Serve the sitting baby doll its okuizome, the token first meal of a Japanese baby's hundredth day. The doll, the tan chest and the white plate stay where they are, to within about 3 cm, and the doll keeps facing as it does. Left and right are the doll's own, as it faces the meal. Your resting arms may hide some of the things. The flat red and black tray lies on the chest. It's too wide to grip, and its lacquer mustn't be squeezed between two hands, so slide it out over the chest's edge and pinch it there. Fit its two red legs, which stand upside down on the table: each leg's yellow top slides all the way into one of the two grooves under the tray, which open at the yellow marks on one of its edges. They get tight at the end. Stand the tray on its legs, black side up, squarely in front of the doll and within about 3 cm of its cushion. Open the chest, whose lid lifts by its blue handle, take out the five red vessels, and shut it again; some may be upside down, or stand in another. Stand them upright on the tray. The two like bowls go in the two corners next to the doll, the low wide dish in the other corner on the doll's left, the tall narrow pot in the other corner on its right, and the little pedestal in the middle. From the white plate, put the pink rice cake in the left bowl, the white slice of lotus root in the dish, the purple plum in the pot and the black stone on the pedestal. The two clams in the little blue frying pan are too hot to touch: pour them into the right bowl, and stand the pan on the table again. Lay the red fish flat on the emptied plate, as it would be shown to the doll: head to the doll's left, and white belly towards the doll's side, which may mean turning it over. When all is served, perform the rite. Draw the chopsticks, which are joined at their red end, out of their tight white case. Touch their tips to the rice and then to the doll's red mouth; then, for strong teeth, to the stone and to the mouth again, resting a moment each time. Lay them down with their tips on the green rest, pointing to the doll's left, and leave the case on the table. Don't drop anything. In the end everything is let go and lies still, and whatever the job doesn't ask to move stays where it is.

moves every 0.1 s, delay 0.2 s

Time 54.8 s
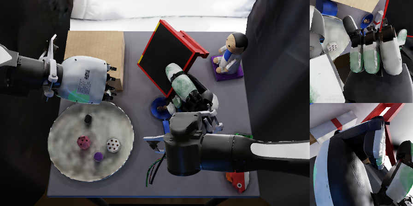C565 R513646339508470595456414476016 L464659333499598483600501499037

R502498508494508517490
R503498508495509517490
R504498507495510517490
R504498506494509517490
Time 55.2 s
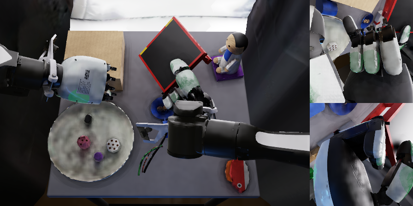C565 R515647342527483595474404490016 L464659333499598483600501499037

R504498506495509516490
R505498506495510516490
R505499506495510517490
R504499505495510517490
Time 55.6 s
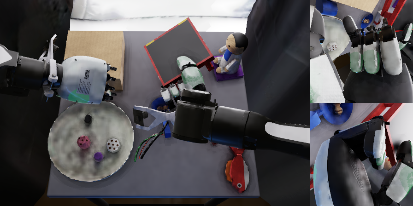C565 R518648343544499590495400501016 L464659333499598483600501499037

R501498505498505510490
R501499504498505510490
R501502504496508513490
R500501504497506510490
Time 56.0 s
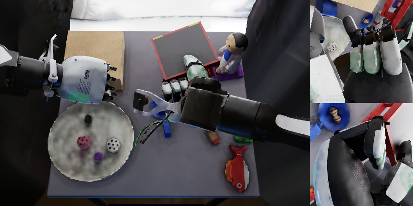C565 R520648344554514583513401508016 L464659333499598483600501499037

R499500504499505509490
R500502504498506511490
R498501503499503508490
R498498504501501503490
